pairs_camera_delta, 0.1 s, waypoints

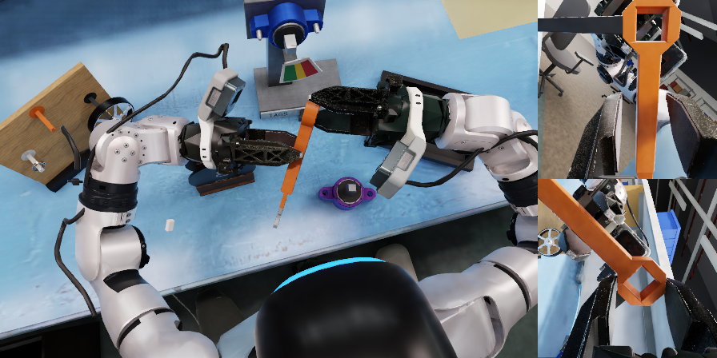R 53 -77 410, -99 -9 3, 0 -34 -94, 33. L 30 -35 433, 97 9 -20, -22 39 -89, 30. Camera 720, 0 -28 -96

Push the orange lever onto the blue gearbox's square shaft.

R: position x=+0 y=-1 z=+0 rotation rx=-0.4 ry=+0.2 rz=+0.0 grip=-33 | L: position x=-28 y=-2 z=+6 rotation rx=-0.1 ry=-0.2 rz=-0.5 grip=+1
